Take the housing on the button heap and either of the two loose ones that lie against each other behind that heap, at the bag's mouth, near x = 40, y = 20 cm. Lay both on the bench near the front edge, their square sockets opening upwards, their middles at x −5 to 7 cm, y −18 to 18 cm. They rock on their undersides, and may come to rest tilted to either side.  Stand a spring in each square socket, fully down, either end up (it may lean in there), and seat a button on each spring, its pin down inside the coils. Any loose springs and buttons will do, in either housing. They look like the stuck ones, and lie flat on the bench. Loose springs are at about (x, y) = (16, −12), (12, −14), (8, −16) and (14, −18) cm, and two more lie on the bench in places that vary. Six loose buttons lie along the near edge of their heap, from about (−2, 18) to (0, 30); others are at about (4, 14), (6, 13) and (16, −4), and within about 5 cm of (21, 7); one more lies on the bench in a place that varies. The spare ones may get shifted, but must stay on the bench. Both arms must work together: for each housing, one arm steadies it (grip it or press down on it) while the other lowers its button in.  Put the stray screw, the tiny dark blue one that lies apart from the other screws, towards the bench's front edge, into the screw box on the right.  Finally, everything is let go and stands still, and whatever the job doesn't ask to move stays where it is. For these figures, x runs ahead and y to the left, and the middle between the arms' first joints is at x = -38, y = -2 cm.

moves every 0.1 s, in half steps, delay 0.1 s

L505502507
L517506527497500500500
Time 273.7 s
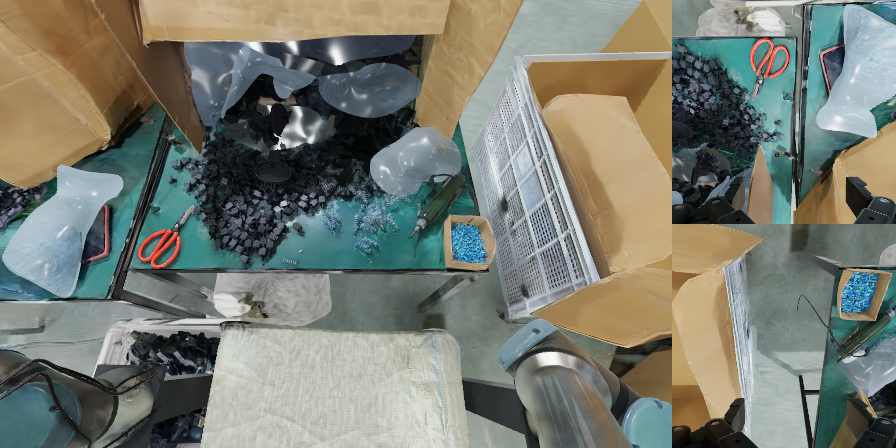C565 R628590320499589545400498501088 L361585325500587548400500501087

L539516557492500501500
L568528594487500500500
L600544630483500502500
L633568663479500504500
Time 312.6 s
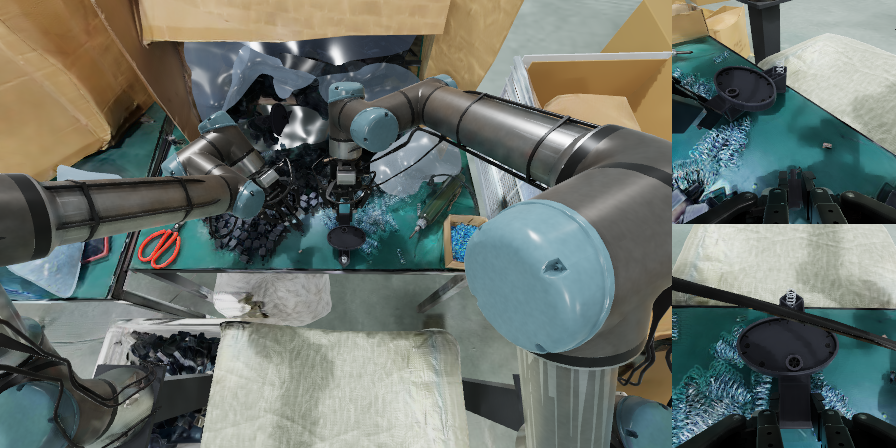C565 R499681339497587450400497501030 L468683335551571451431500428015

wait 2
L503458497
L507416495503498500490
L533392472511488493490
L562380452520478488490
L556410453545512467490
L544438461568552452490
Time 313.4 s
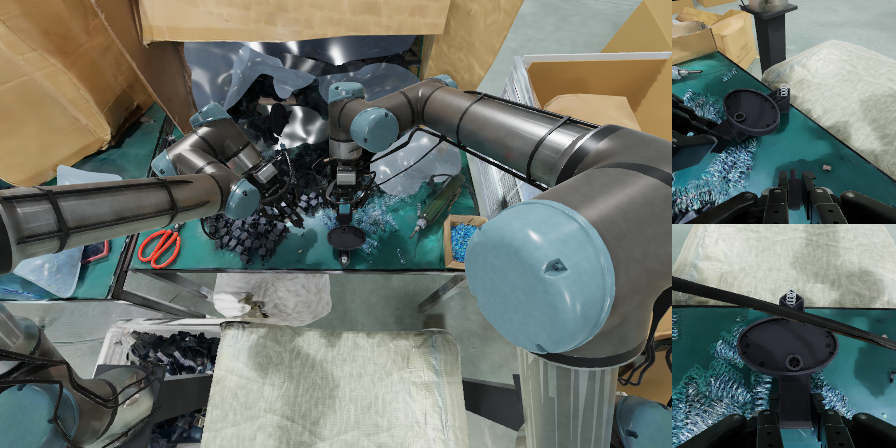C565 R499681339497587450400497501030 L472671332555572457434506425015

L526464477587590437490
L513480487602614431490
L507488495609628429490
L503494497613634427490
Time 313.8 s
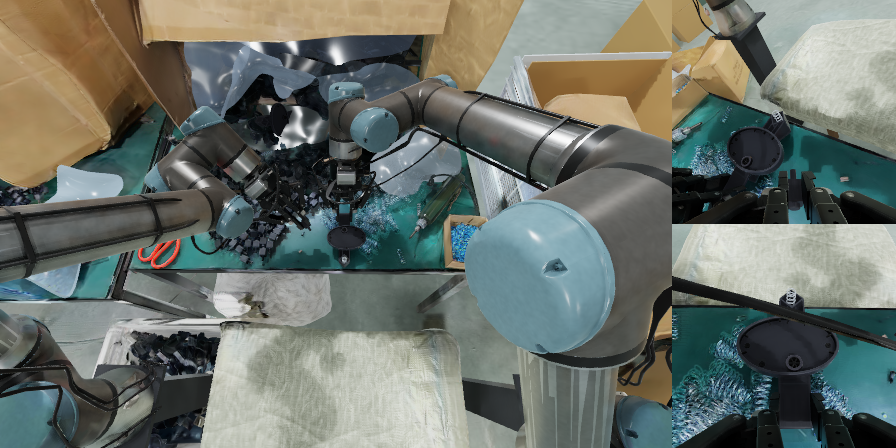C565 R499681339497587450400497501030 L475667329559571462420546462015

L501494498615638426490
L501496498619644424490
L501496498623648422490
L501496498627652420490
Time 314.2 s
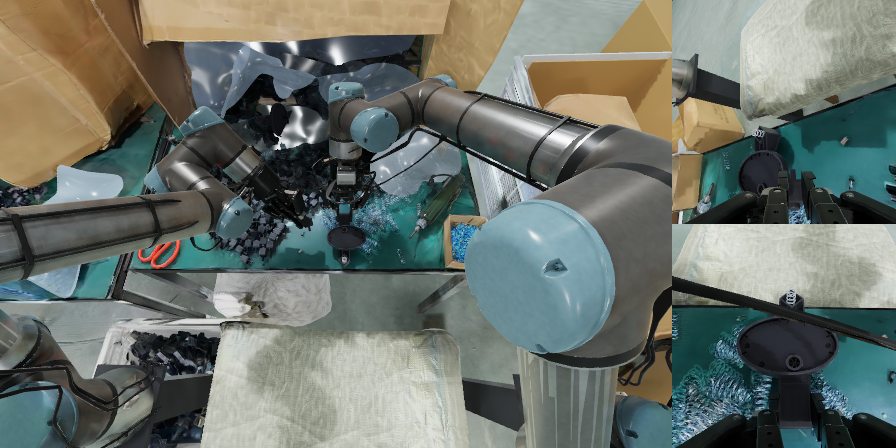C565 R499681339497587450400497501030 L475667329559571462433569527015

L501496498603624434490
L502496501579594451490
L502496501555566465490
L502496501532538480490
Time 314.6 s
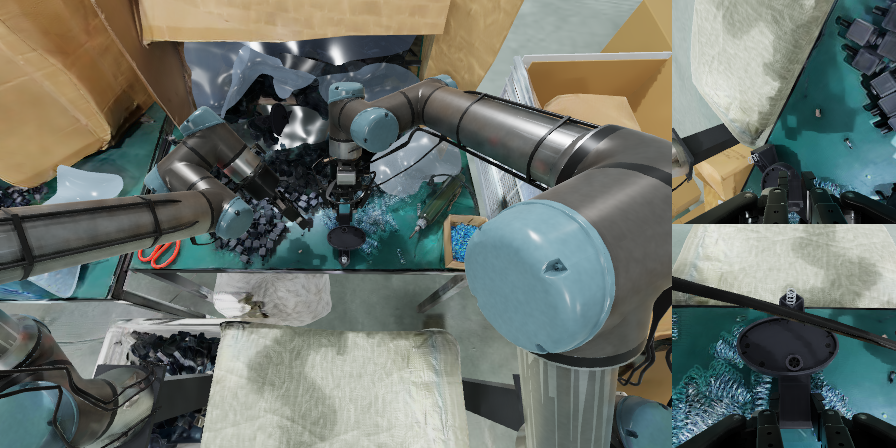C565 R499681339497587450400497501030 L475667329559571462473561574015

L502496501516520490490
L500496500507510495490
L500496500504504498490
hold
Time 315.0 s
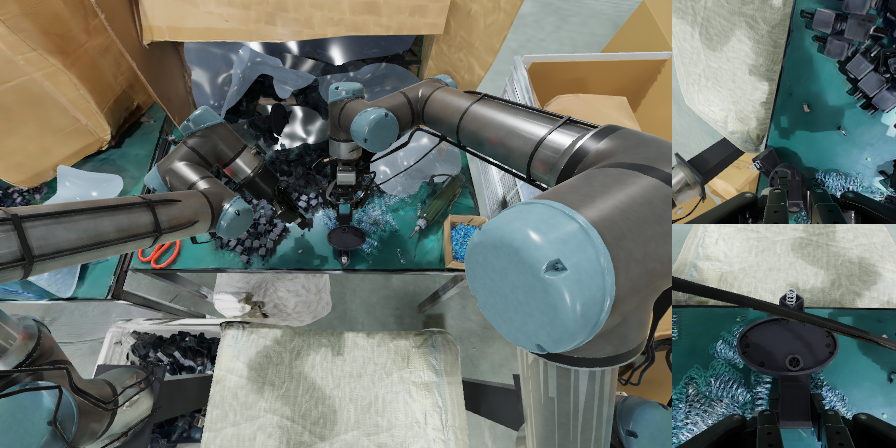C565 R499681339497587450400497501030 L475667329559571462482557580015

hold
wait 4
L507502495505504497490
L525508485516516490490
L548514469534532481490
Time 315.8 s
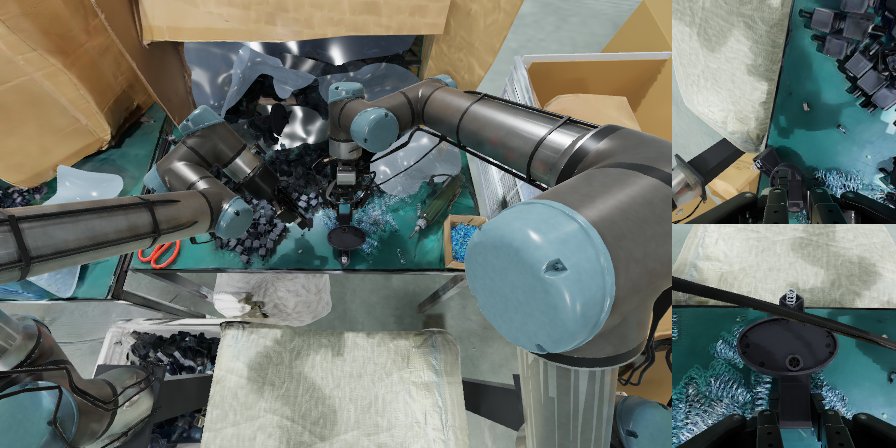C565 R499681339497587450400497501030 L476667329559572463483556581015

L573518448553548473490
L592522431567562465490
L602520416578570458490
L602514410579572456490
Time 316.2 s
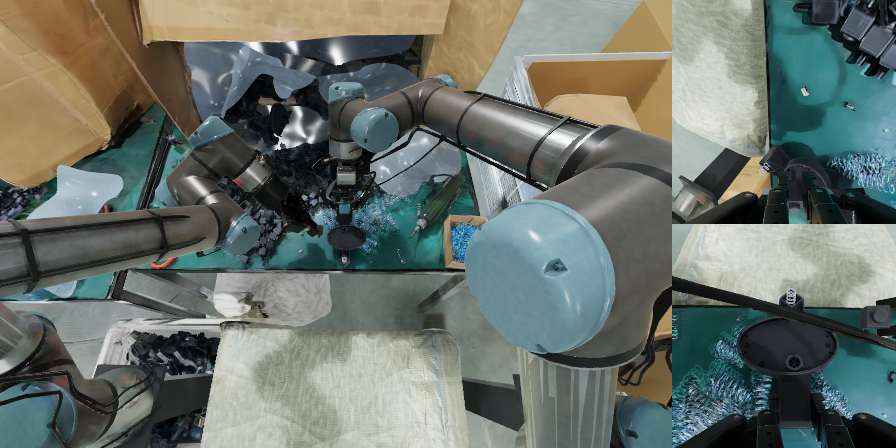C565 R499681339497587450400497501030 L485668322561572467507536593015

L591510414574566460490
L570506430558552467490
L546504453539534478490
L527504470523520488490
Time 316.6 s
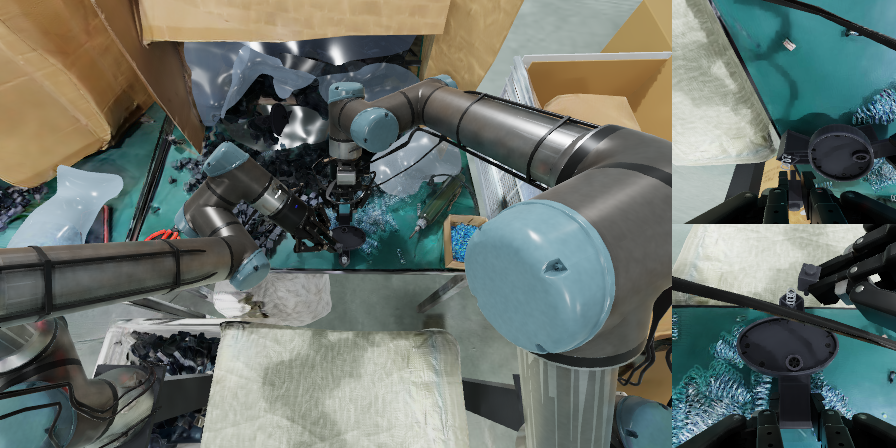C565 R499681339497587450400497501030 L495669313565571472535506594015

L513504484512510494490
L506504492504504498490
L503504497
hold
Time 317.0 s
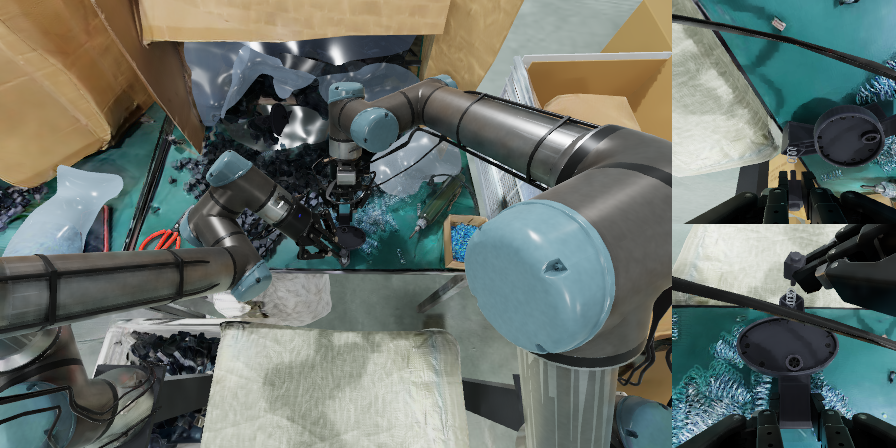C565 R499681339497587450400497501030 L497669311565571473539500592015

hold
hold
hold
hold
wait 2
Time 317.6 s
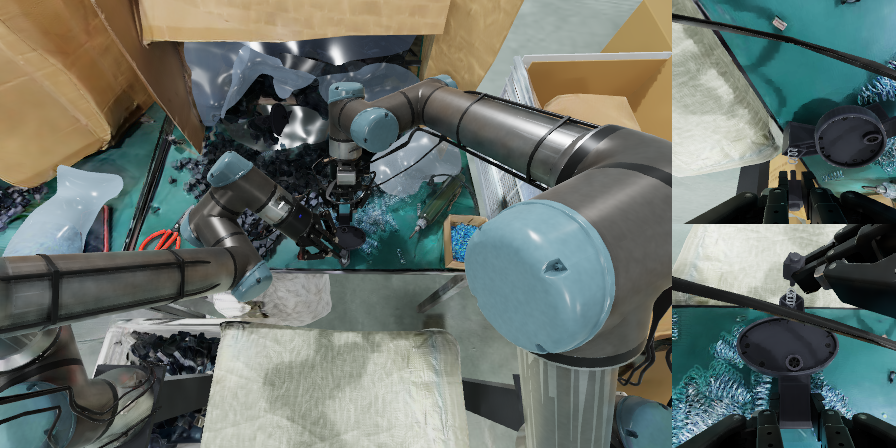C565 R499681339497587450400497501030 L497670311565571472539501592015

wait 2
L500502500
L500506500
L500508500
L500510500
L498512499
L498512499
L498512499
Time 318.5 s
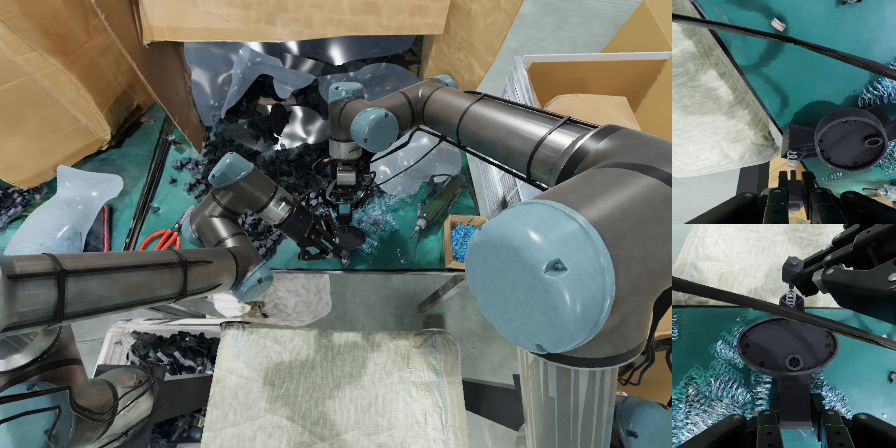C565 R499681339497587450400497501030 L497671311565571472539501592015

L498510499
L498510499
L498510499
L500510500
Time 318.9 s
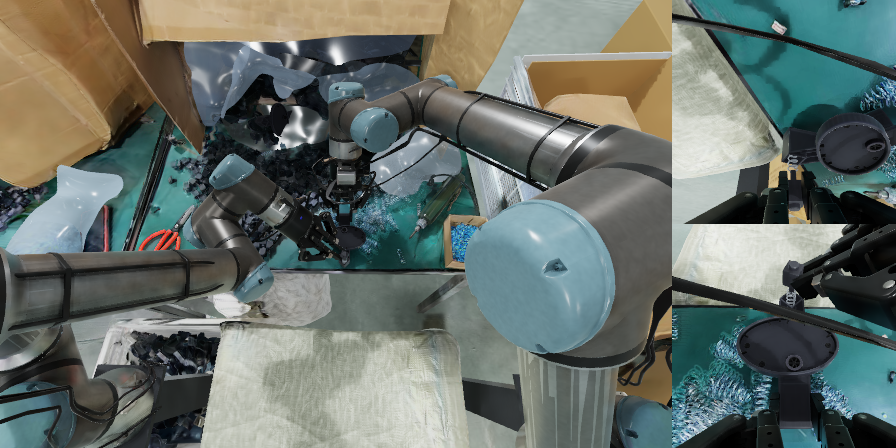C565 R499681339497587450400497501030 L497672311565571472539501592015

L500510500
L500510500
L500508500
L498508499
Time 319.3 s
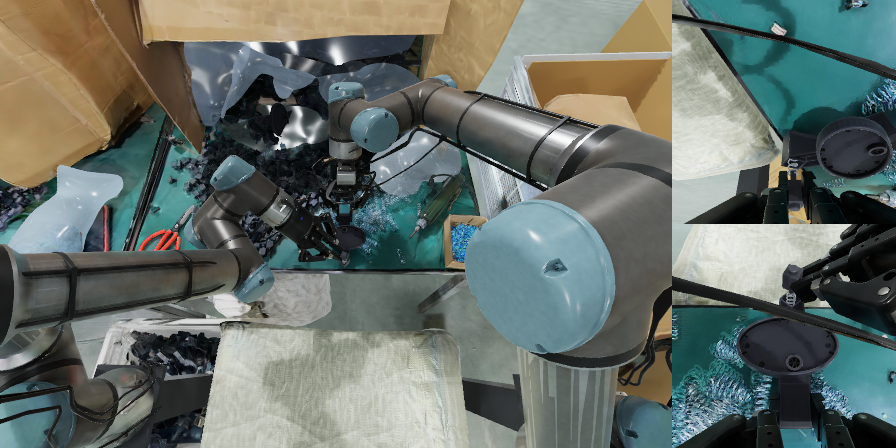C565 R499681339497587450400497501030 L497673311565571472539501592015

L498508499
L498508499
L498506499
L500506500
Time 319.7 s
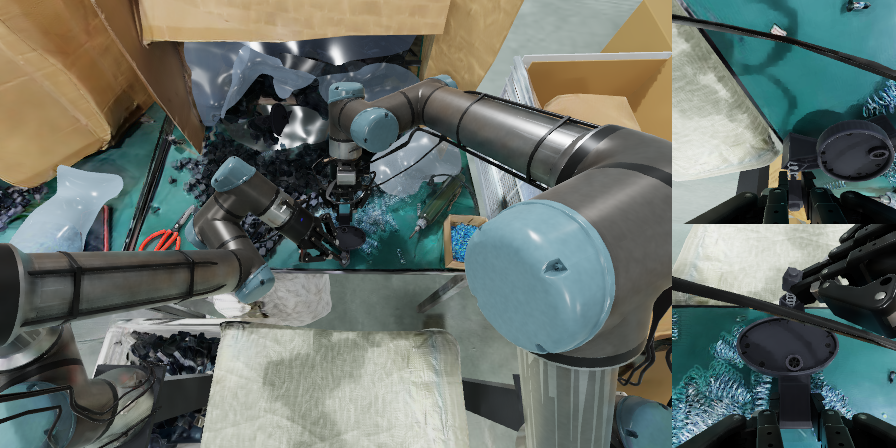C565 R499681339497587450400497501030 L497674311565571472539501592015

hold
hold
hold
hold
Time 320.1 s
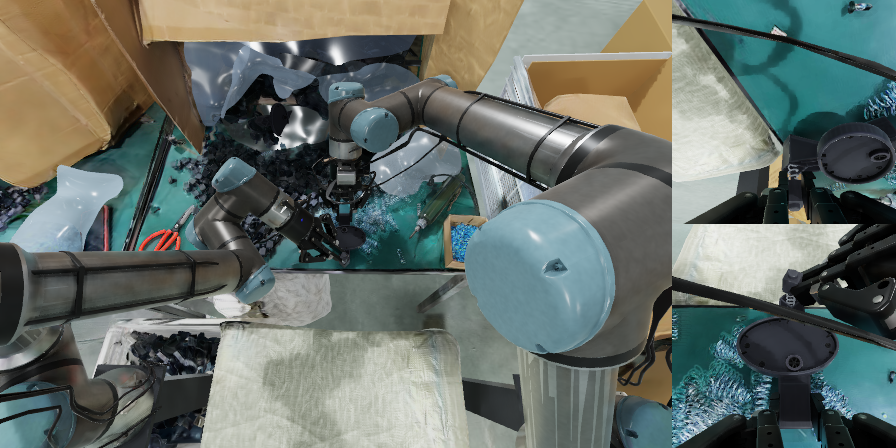C565 R499681339497587450400497501030 L497674311565571472539501592015

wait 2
L498498499500500500514
L498498499500500500512
L498498499500500500512
L498498499500500500512
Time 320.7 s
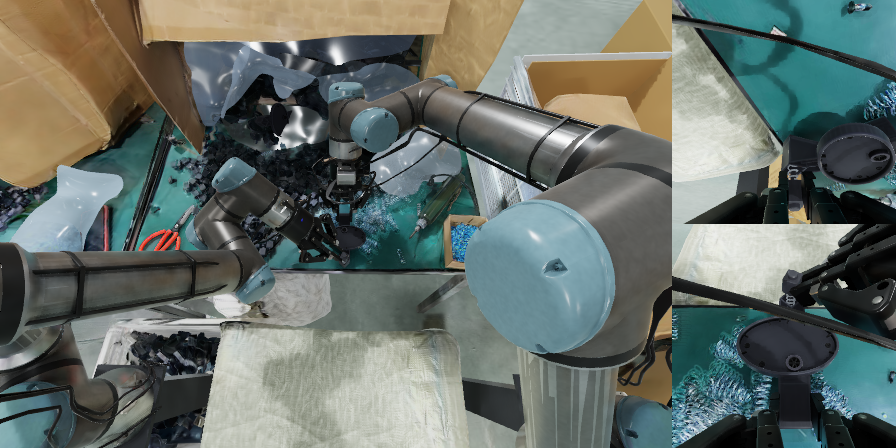C565 R499681339497587450400497501030 L497674311565571472539501592015

L500498500500500500512
hold
R502500501498500499517
R502500501498500499517
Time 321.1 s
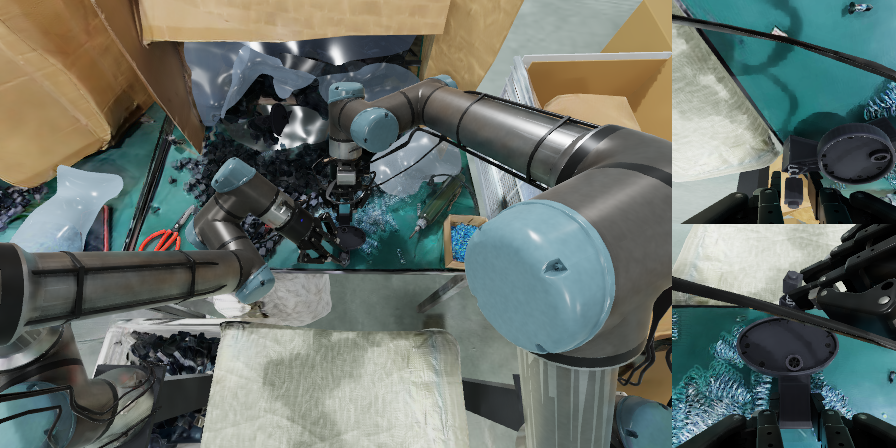C565 R499681339497587450400497501030 L497674311565571472539501592027

R502500501498500499517
R502500501500500500517
R502476501500500500512 L493456502503500500500
R500452500 L486412501506498502500
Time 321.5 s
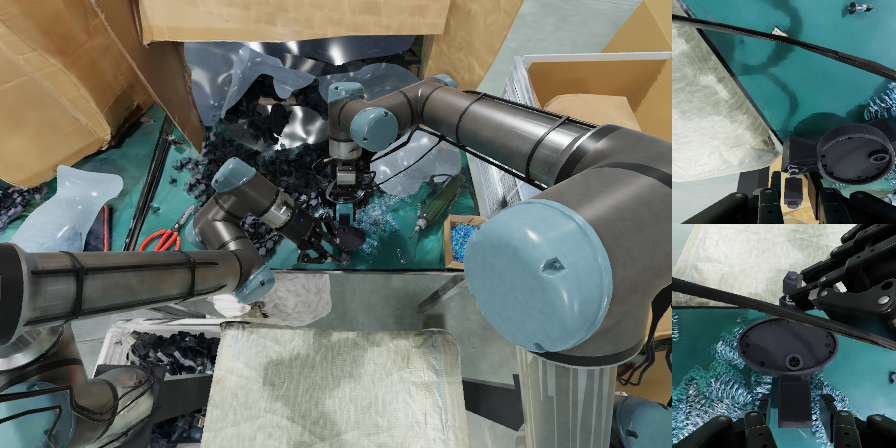C565 R499681339497586450400497501046 L497674311565571472539501592027

R499428502504500501500 L447390506516490508505
R496410502510500500500 L410384509527482517505
R493402502516500500495 L375388511536476522509
R490398502521500499495 L355396514543470527509
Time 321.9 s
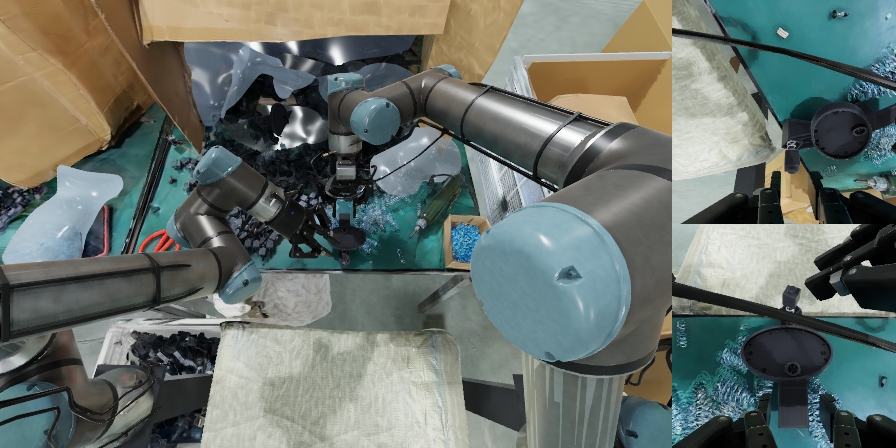C565 R499673339497587451400497501046 L490661312563575481534495594029

R493420502518500500491 L382424509535476521510
R490420502521500499491 L375426511536476522507
R490418502524500499500 L369424512536474522506
R489412501527500499489 L358416513541472526511
